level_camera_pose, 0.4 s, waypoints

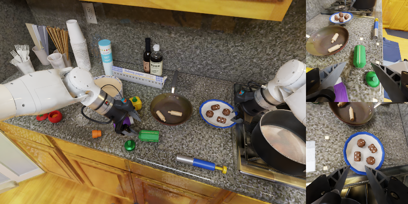R 340 579 476, -25 92 30, 40 -19 90, 38. L -65 594 427, 64 76 -5, -8 0 -100, 69. Camera 668, 0 72 69, 100 0 0
R585645369475592530540481590038 L484648357564576495492500400069

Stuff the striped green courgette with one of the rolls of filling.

R582653372476593529540482590037 L489657355564576495492500400070
